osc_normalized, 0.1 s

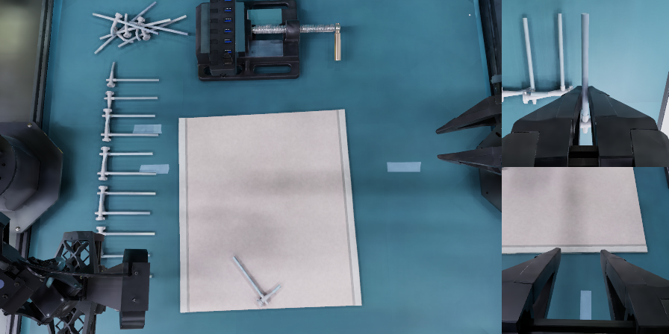R 3 -247 200, 1 83 -55, 100 -1 0, 30. L -195 248 104, -8 -9 -99, -100 -2 8, 2. Camera -159 4 784, 22 3 -97, 0 -100 -3

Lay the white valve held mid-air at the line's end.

[-0.002, 0.003, 0.001, 0.000, 0.000, 0.000, 0.15, -0.010, 0.017, -0.095, 0.019, -0.020, -0.014, 1.00]
